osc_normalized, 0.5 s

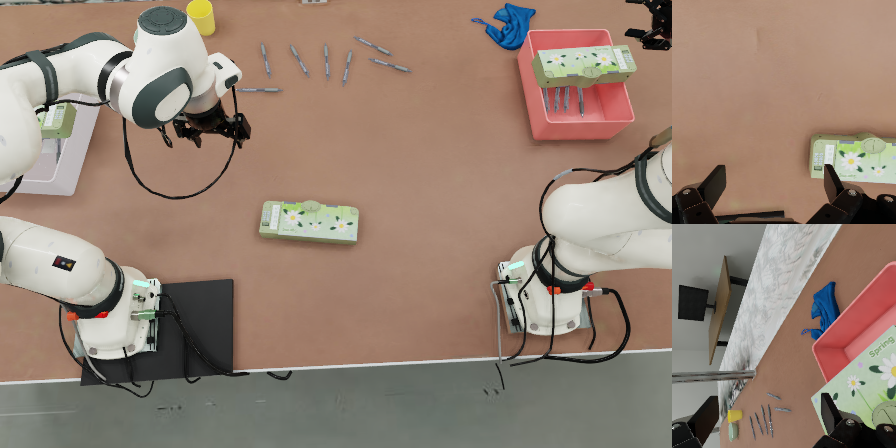R 546 -734 307, 69 54 -48, -27 -43 -86, 89. L 273 228 258, 0 0 -100, -8 -100 0, 89. Camera -247 -3 1105, 35 -2 -94, -5 -100 0

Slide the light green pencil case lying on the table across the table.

[-0.049, -0.089, -0.134, 0.081, -0.003, -0.273, -1.00, -0.211, -0.214, -0.217, -0.004, -0.005, -0.018, -1.00]
